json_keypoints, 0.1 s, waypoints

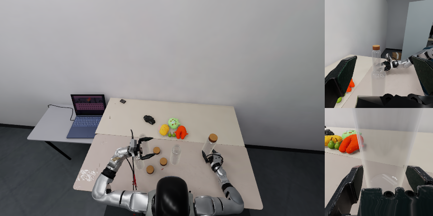R 345 -251 61, 93 33 -19, 33 -94 -1, 62. L 244 103 304, 24 -96 16, -97 -24 1, 81. Camera -86 37 1017, 64 3 -77, 6 -100 0
{"right": {"points": [234.4, -290.3, 84.1, 331.7, -211.9, 61.8, 359.2, -289.7, 60.9]}, "left": {"points": [214.6, 217.9, 284.5, 194.7, 90.8, 304.1, 292.6, 115.4, 303.3]}}

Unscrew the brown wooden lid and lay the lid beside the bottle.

{"right": {"points": [228.6, -284.6, 87.8, 331.5, -222.6, 67.8, 346.5, -261.2, 67.7]}, "left": {"points": [212.0, 164.6, 307.5, 196.7, 36.4, 326.0, 294.3, 65.1, 325.6]}}
